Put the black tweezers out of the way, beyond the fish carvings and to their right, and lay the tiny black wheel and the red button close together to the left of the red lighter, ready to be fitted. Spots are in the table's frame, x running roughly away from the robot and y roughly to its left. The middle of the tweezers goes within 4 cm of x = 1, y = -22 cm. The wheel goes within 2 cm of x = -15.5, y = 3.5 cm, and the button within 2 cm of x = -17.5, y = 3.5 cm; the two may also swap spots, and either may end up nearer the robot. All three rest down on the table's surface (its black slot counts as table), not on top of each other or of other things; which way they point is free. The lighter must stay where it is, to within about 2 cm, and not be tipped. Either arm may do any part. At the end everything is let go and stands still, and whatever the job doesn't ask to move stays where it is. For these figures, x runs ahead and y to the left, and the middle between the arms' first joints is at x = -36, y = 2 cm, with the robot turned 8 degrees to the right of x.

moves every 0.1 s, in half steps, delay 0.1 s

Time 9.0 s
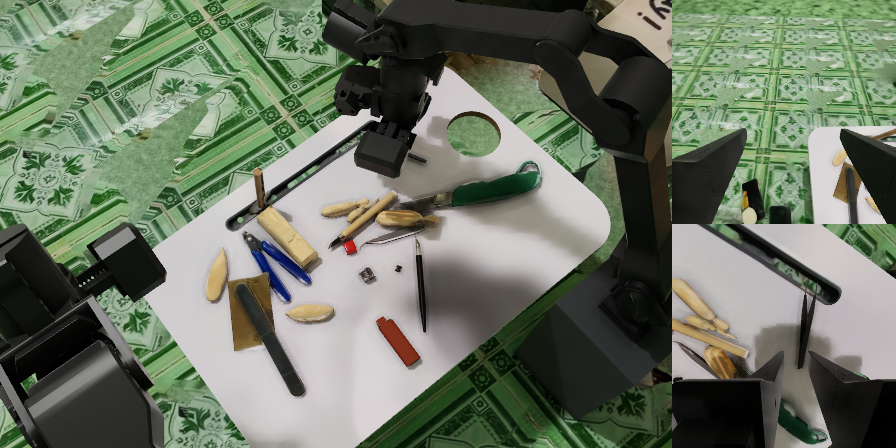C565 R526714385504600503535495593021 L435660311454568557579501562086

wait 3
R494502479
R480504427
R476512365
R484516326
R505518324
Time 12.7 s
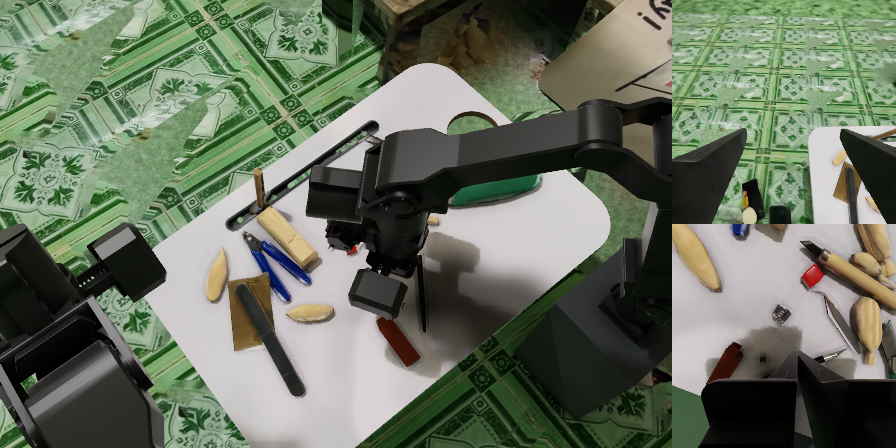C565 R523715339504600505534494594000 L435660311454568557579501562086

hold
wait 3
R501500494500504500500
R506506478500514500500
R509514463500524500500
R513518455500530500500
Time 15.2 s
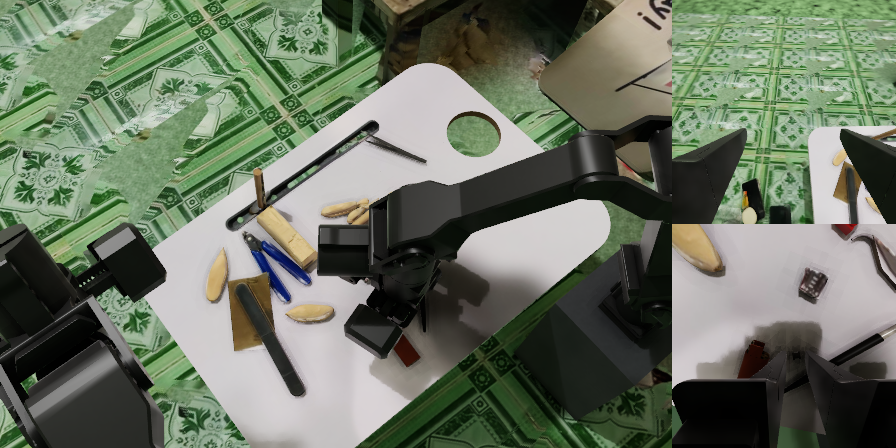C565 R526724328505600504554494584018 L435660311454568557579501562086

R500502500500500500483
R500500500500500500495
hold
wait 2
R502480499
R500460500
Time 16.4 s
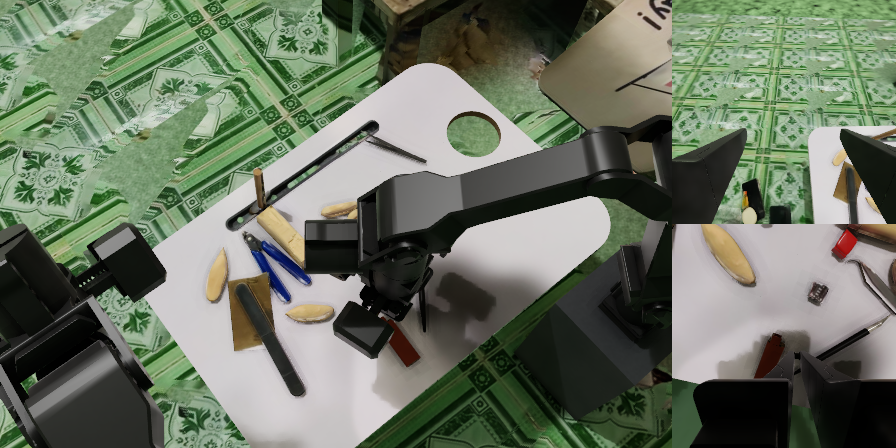C565 R523715326504600505554494584004 L435660311454568557579501562086

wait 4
R477504490
R436516465
R405528441
R419528446
R462516473
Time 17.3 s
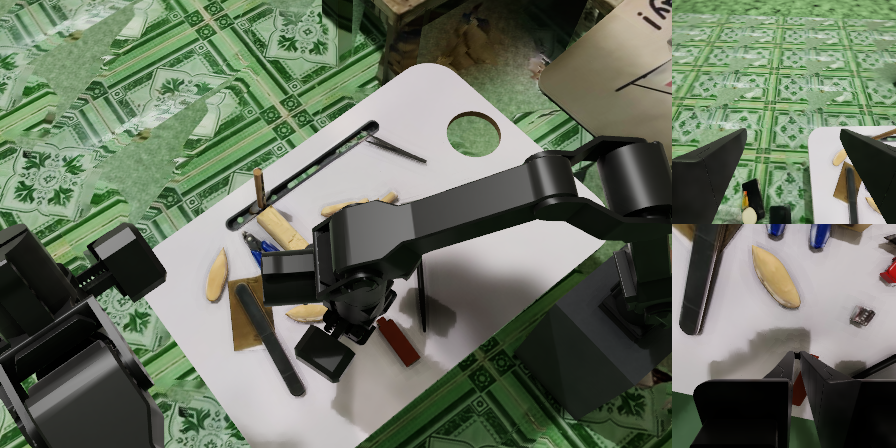C565 R508719317504600505554494584004 L435660311454568557579501562086

R491504494
hold
hold
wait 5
R500512500
R500522500
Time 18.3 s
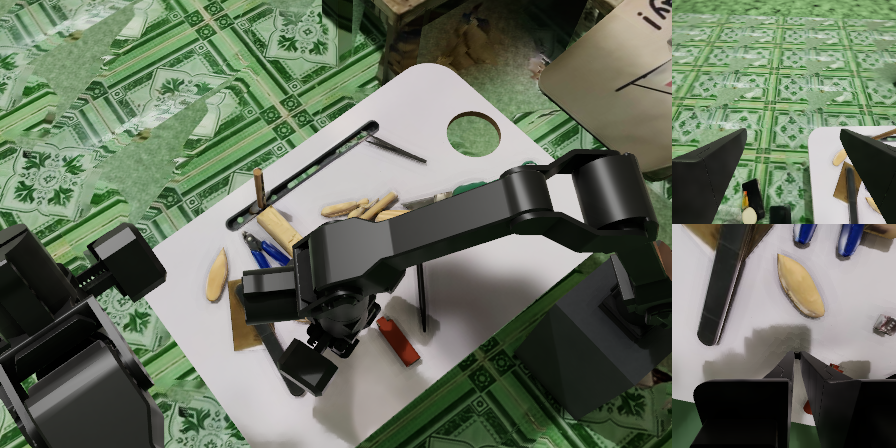C565 R507720316505600505554493584004 L435660311454568557579501562086

R503520500
R502512499
R502508499
R501504502500500500514
R503504500499500498506
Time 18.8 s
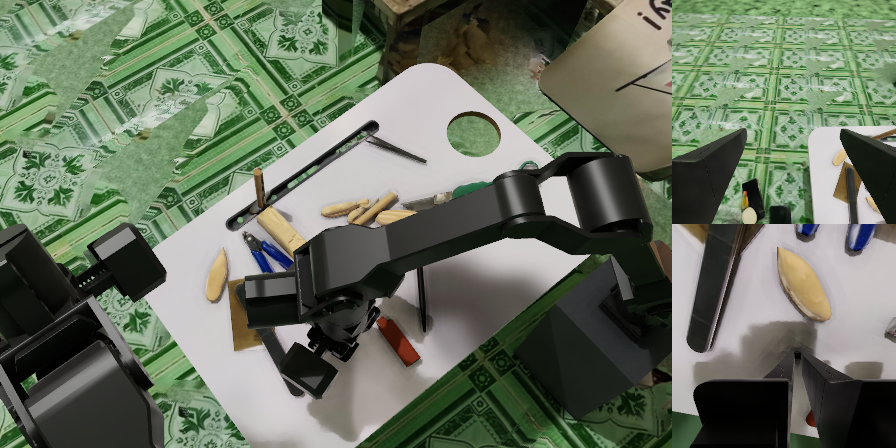C565 R507724316505600505554493584005 L435660311454568557579501562086

R500500500500500500512
hold
R500480500500500500521
R500460500500500500512
R499450516500500500507
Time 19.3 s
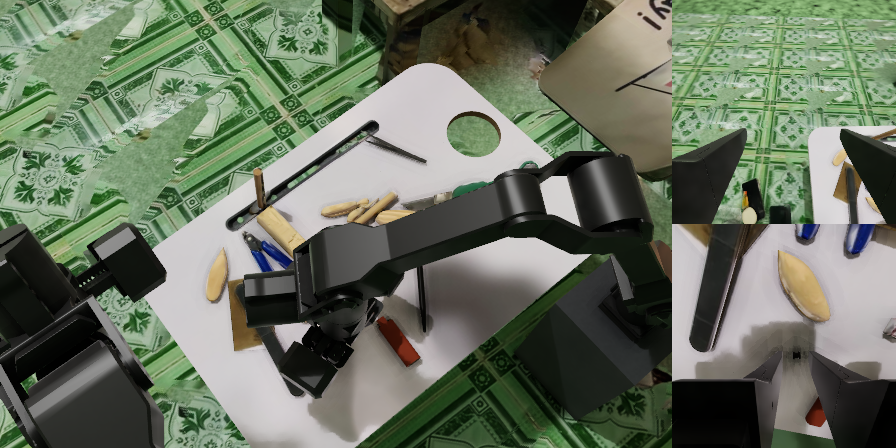C565 R507722316504600505554494584029 L435660311454568557579501562086

R503456530
R500474523
R500492507
hold
hold
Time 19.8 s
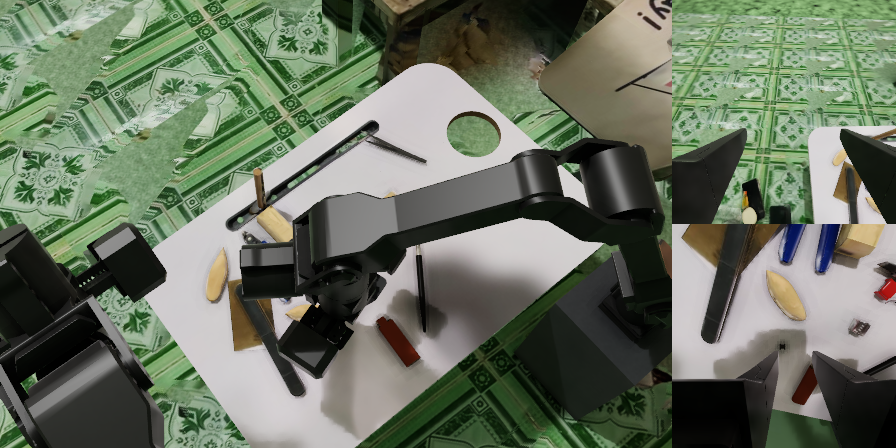C565 R507714320505600505554493584030 L435660311454568557579501562086

hold
R498502517500506500500
R497508560500518500500
R496514608500532500500
R504518638500540500500
R511516627500538500500
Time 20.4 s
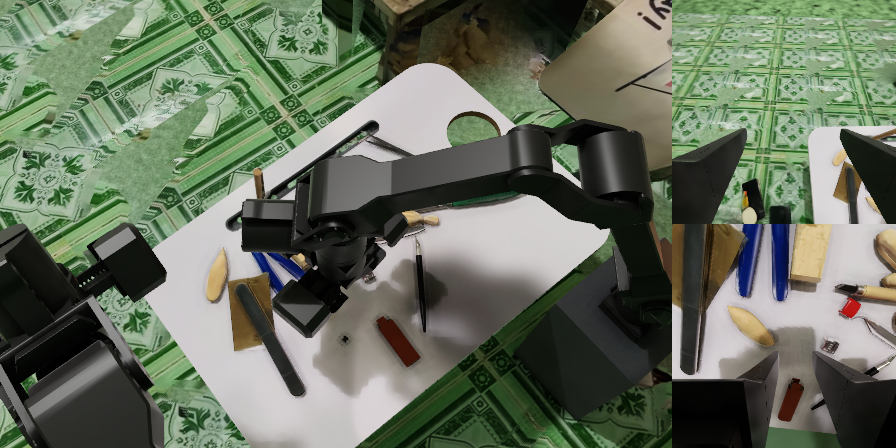C565 R507716334506600504566493575030 L435660311454568557579501562086

R512512586500526500500
R507504535500510500500
R502502506
hold
hold
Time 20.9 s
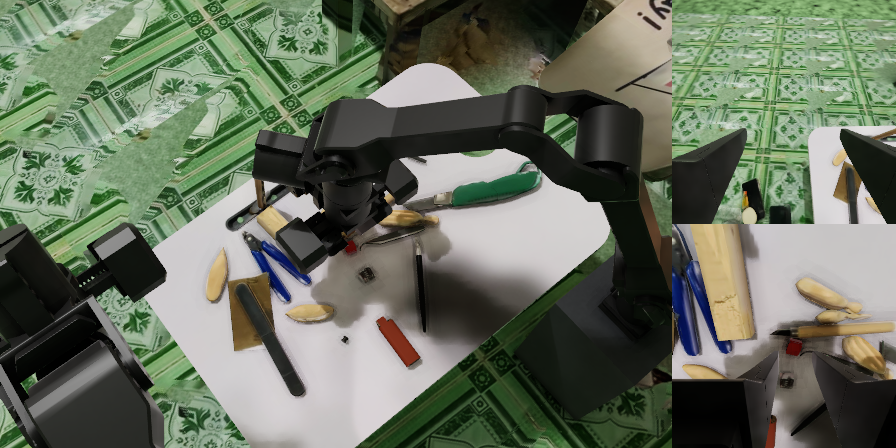C565 R509718349506600503577493564030 L435660311454568557579501562086

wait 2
R500508500500494500500
R499514498500488500500
R500522500500490500500
R500524500
R500520500
R502514499
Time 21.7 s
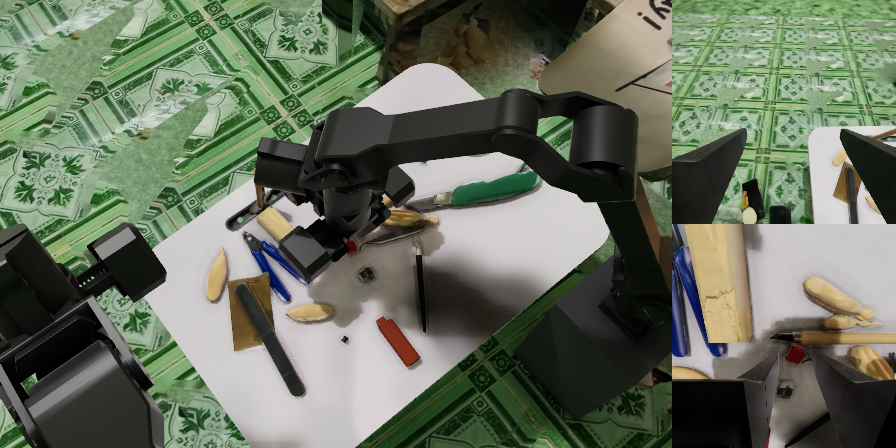C565 R509723349506600503573494569030 L435660311454568557579501562086

R500508503
R500506500
R500502500500502500477
R500500500502502499477
R500500500502500499490
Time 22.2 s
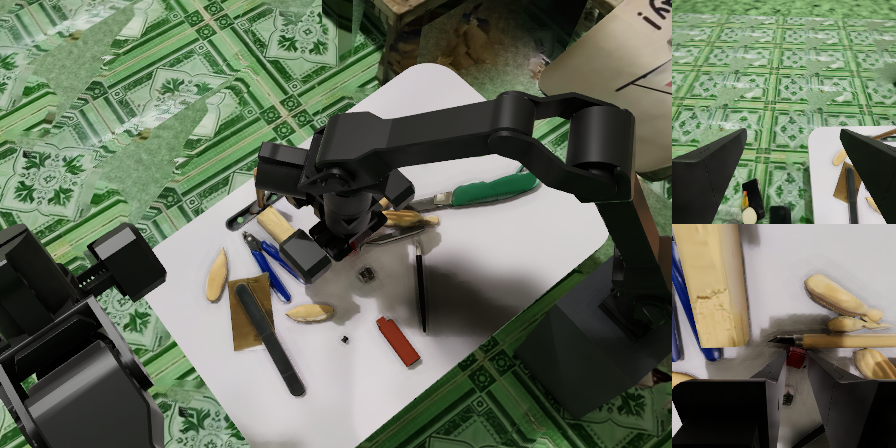C565 R509724349506600503573494568015 L435660311454568557579501562086

hold
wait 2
R500480500500500500504
R500460500
R499450486
R503454470
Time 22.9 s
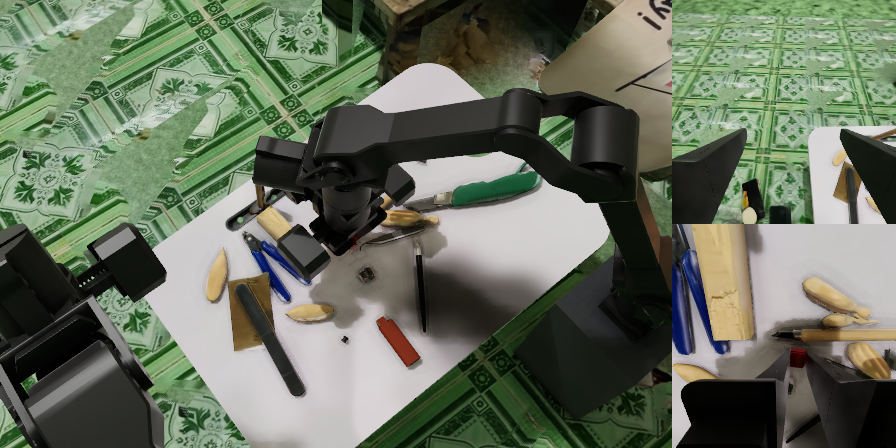C565 R509719348506600503573493568012 L435660311454568557579501562086

R502472476
R501490492
hold
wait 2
R498504481
R495512431
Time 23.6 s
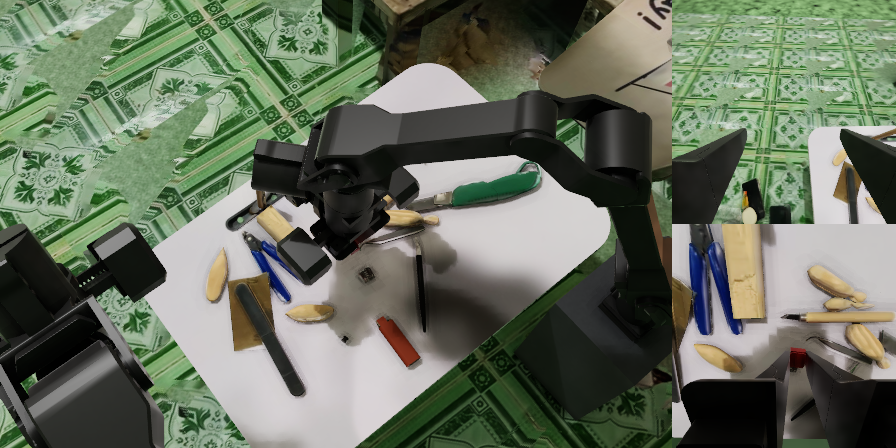C565 R509715344506600504573493568012 L435660311454568557579501562086

R496518375
R507524347
R517522360
R518516404
R508506461
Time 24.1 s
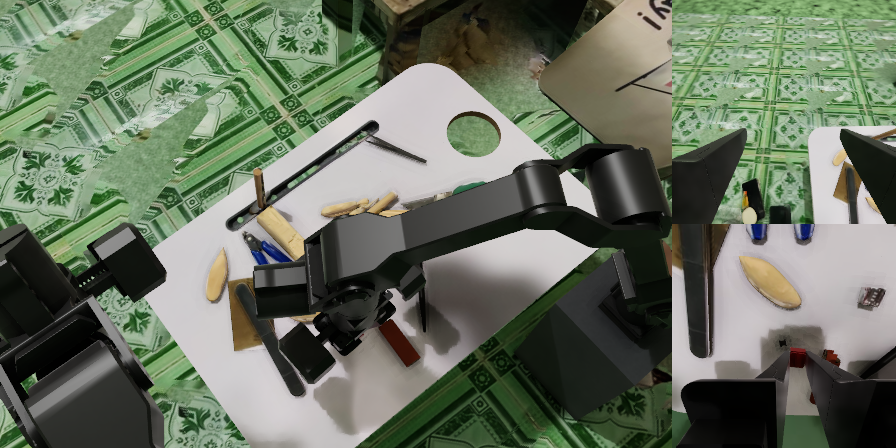C565 R511719315506600504573493568012 L435660311454568557579501562086

R502500493
hold
hold
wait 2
R500514500
R500524500
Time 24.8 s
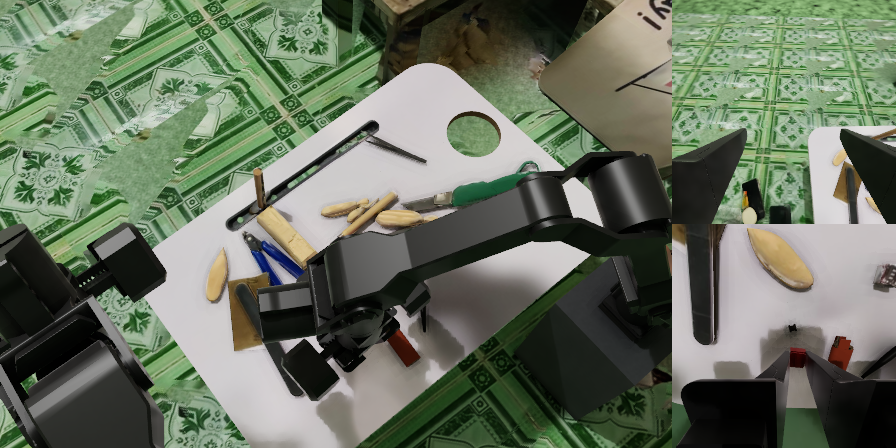C565 R512720312506600504573493568012 L435660311454568557579501562086

R500520500
R498510501
R499506498
R500504500500500500514
R498502501500500500506
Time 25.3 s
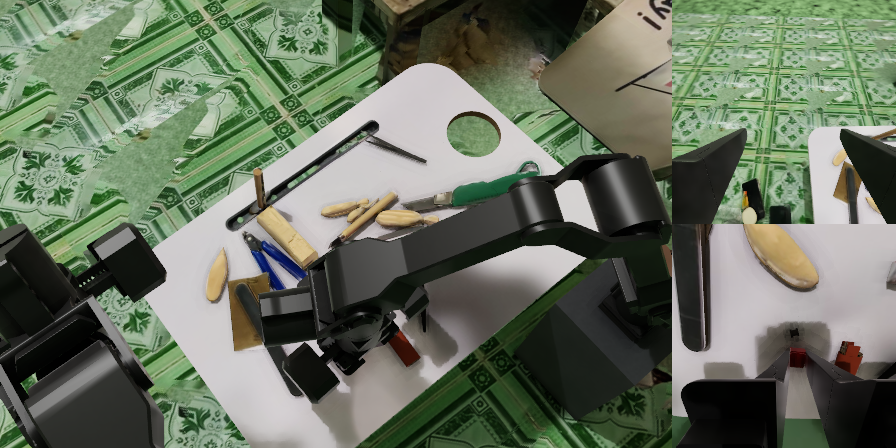C565 R512724312506600505573493568015 L435660311454568557579501562086

R498500501500500500510
hold
R497474500500500500506
R498448501
R512422489
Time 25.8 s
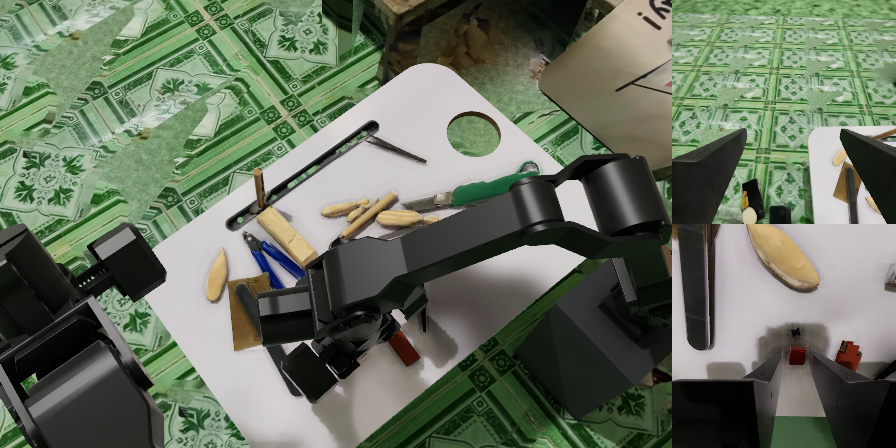C565 R511721312506600505573493568025 L435660311454568557579501562086

R522410476
R516442481
R505480494
hold
hold
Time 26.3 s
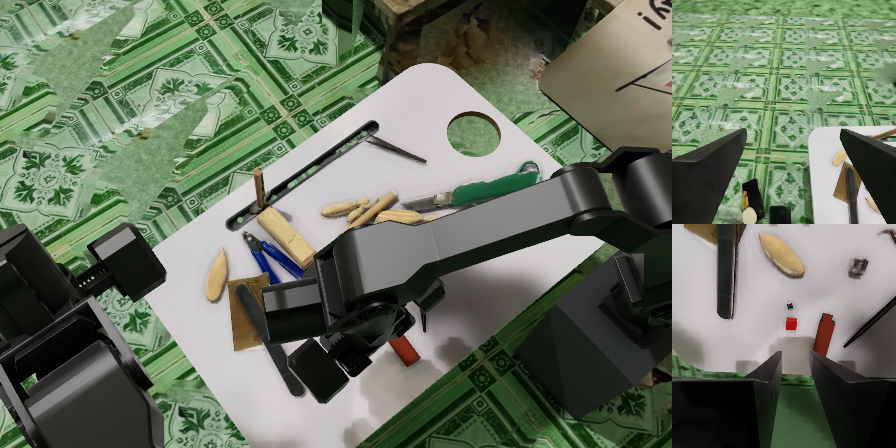C565 R514707309506600505573493568025 L435660311454568557579501562086

hold
hold
hold
hold
hold
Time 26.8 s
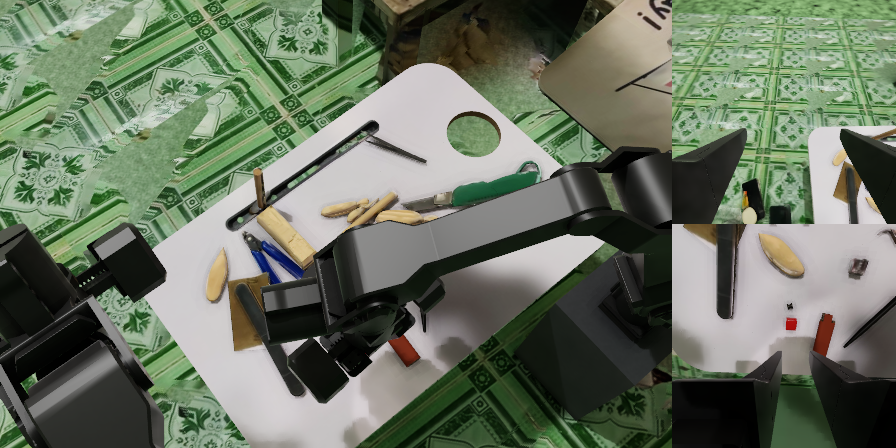C565 R514707309506600505573492568025 L435660311454568557579501562086

hold
hold
hold
hold
hold
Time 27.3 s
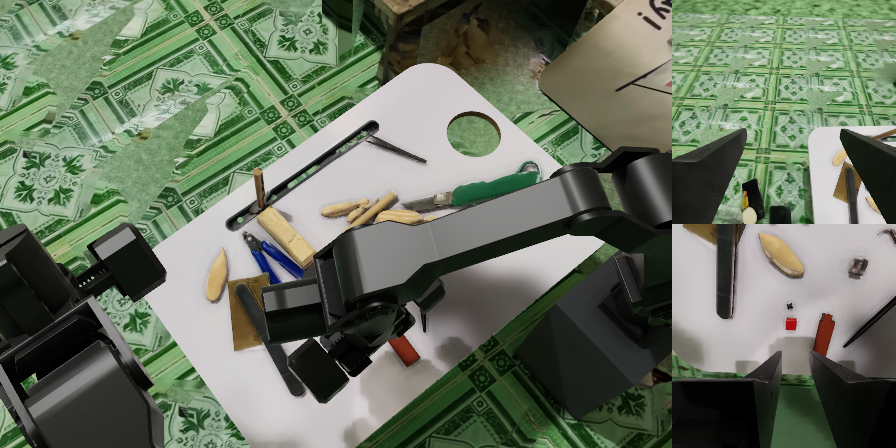C565 R514707309506600505573492568025 L435660311454568557579501562086

hold
hold
hold
hold
hold
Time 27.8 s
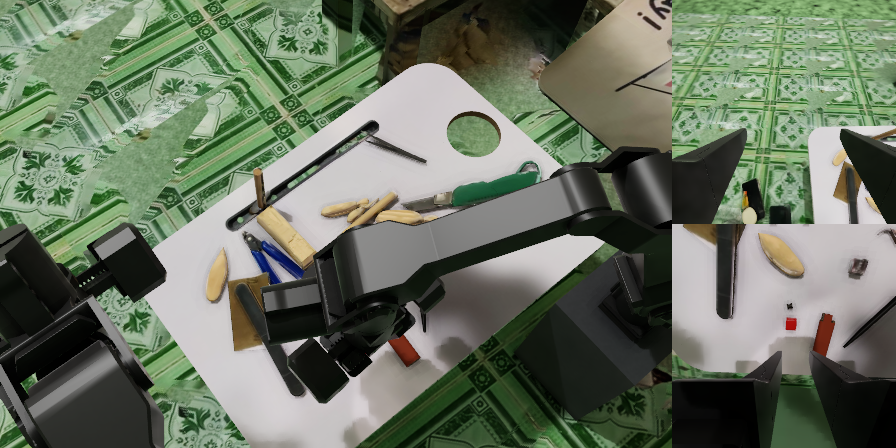C565 R514707309506600505573492568025 L435660311454568557579501562086

done
